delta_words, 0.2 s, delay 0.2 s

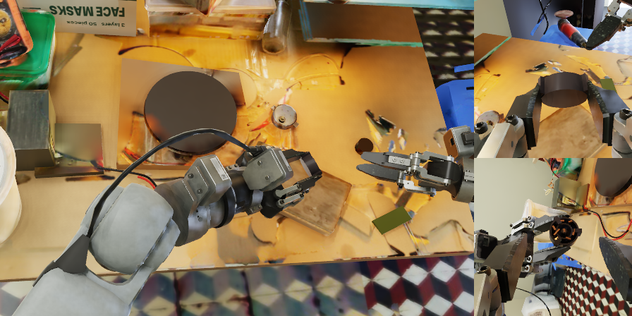R 304 621 291, -93 26 24, 30 94 16, 61. L 228 648 291, 81 37 45, 49 -1 -87, 34. Camera 847, 17 90 41, 98 -18 0

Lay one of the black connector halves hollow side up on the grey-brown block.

R left 5 down 1 near 1 tipaway 0 close 1 L right 15 up 10 away 4 tipaway 1 cw 1 tipright 1 close 34
